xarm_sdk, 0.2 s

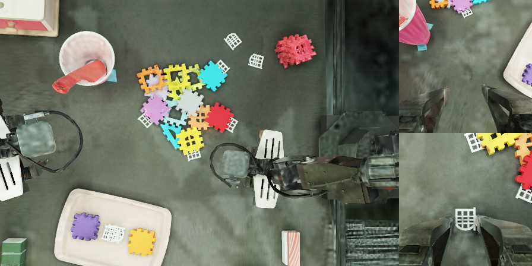R -22 -206 11, 2 30 -95, 99 -11 -1, 27. L 20 204 105, 11 -37 -92, -95 -30 1, 51. Camera 13 3 840, 4 -13 -99, 0 -99 13
right.set_servo_cartesian([-21.7, -206.1, 11.3, -179.2, -17.5, 83.5])
right.set_gripper_position(452)
left.set_servo_cartesian([19.8, 203.9, 104.9, 179.6, -22.6, -72.2])
left.set_gripper_position(850)

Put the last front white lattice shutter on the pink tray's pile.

right.set_servo_cartesian([-21.8, -204.1, 27.7, -179.8, -17.6, 83.6])
right.set_gripper_position(365)
left.set_servo_cartesian([19.8, 203.9, 104.9, 179.6, -22.5, -72.1])
